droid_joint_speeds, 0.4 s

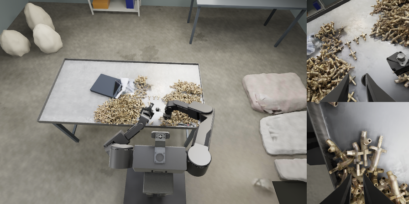R joints -71 20 105 -67 -79 31 60, 438 -60 55, -18 13 -97, 97 -14 -20, 18. L joints 22 -21 -46 108 6 22 -61, 468 85 164, 82 -16 -55, -35 -90 -27, 25. Camera -194 29 1373, 52 2 -86, 5 -100 1

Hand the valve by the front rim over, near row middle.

[0.03, -0.01, 0.00, 0.02, 0.03, 0.00, -0.02, 0.82, -0.02, 0.00, -0.01, 0.02, -0.05, 0.02, -0.01, 0.73]
